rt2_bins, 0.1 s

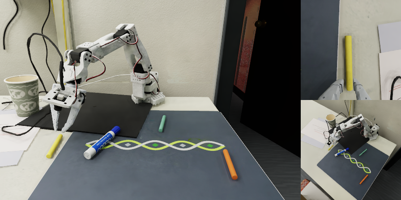R 274 -120 39, 38 -15 -91, 25 -93 26, 8. Camera 654 133 264, -92 -17 -35, -19 98 1

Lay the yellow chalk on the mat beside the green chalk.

0 127 126 126 130 133 126 203
